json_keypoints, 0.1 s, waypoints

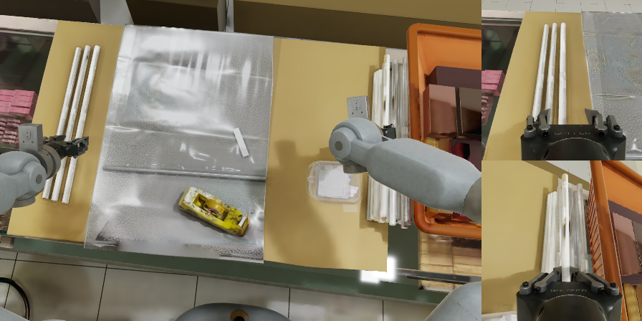R 588 -318 87, 46 -43 -78, -1 -88 48, 13. L 512 454 49, 61 1 -79, 3 -100 2, 59. Camera 103 -9 1155, 33 3 -94, 10 -100 0
{"right": {"points": [533.1, -266.6, 180.3, 588.0, -303.8, 78.9, 587.5, -332.8, 94.7]}, "left": {"points": [438.5, 453.2, 143.9, 513.3, 414.2, 49.7, 510.8, 493.6, 48.4]}}

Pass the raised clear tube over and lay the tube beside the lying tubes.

{"right": {"points": [533.1, -266.6, 180.3, 587.9, -309.7, 82.2, 587.7, -327.2, 91.7]}, "left": {"points": [448.1, 411.4, 156.1, 524.2, 362.7, 67.6, 522.2, 441.8, 58.2]}}
